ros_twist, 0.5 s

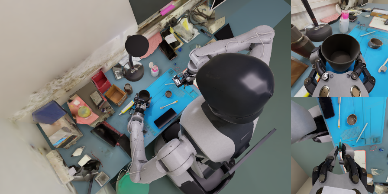R 259 -136 189, -15 31 -94, 95 -21 -22, 12. L 396 103 64, 60 -78 -18, -79 -61 1, 94. Camera 113 308 1296, 21 -16 -96, -62 -78 -1

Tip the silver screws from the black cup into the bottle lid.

right_twist: {linear: {x: -0.015, y: 0.019, z: -0.003}, angular: {x: 0.00, y: 0.00, z: 0.00}}
right_gripper: {position: 0.000}
left_twist: {linear: {x: 0.002, y: 0.002, z: -0.016}, angular: {x: 0.00, y: 0.00, z: 0.00}}
left_gripper: {position: 0.054}
